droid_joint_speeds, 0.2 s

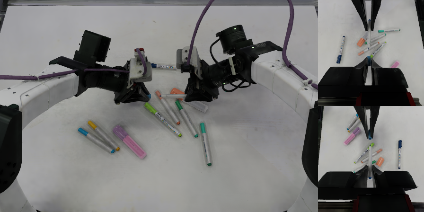R joints 19 111 79 -37 -49 -61, 351 -70 101, -3 79 -61, 100 0 -6, 11. L joints -21 109 70 -19 55 51, 349 44 95, 0 -86 -50, -100 -2 3, 11. Camera 4 1 802, 41 1 -91, 1 -100 -1

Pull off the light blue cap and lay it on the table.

[-0.46, -0.05, -0.08, -0.14, -0.02, -0.24, 1.00, 0.41, 0.04, 0.08, -0.38, 0.09, 0.36, 1.00]
